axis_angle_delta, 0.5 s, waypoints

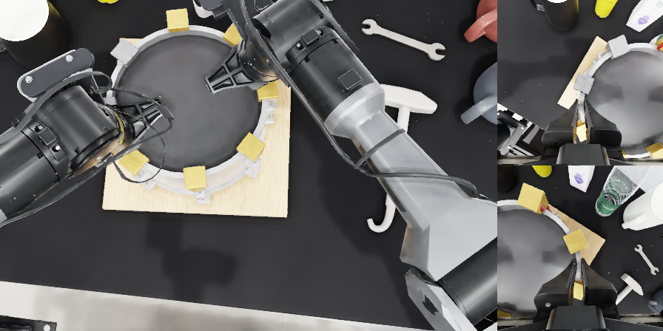R 385 -10 137, 26 16 -95, 56 -83 1, 7. L 277 150 136, 24 8 -97, 53 -84 7, 8. Camera 101 -26 800, 22 2 -97, 8 -100 0

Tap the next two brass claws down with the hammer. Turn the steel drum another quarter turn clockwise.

right position: -2.9 -1.9 0.6; rotation: 0.02 0.04 -1.00 23.0; gripper: 0.0
left position: 4.0 1.0 0.7; rotation: 0.19 0.03 -0.98 22.1; gripper: 0.0
